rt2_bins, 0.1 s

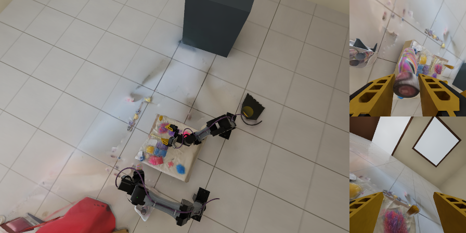R 419 -32 158, 100 7 7, 2 -82 57, 92. L 452 280 196, 29 -23 -93, 37 -87 34, 39. Camera 292 104 1285, 10 -24 -97, -92 -40 1

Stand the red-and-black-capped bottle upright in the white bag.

0 129 125 129 128 128 127 0 125 138 126 130 130 132 255
